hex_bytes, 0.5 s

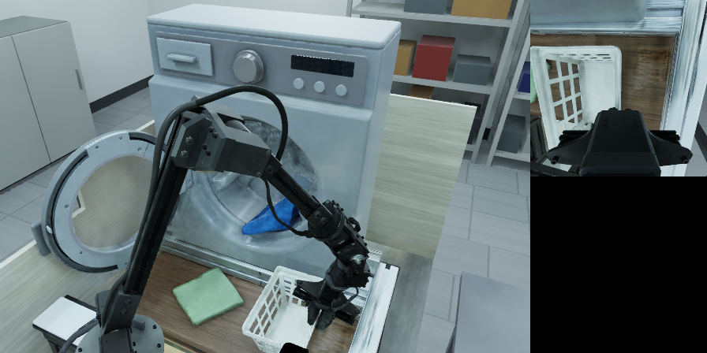R 80 530 438, -22 97 10, 89 25 -38, 7. Camera 613, 0 53 85, 100 0 0

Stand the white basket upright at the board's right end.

80A91884181C801821FFF
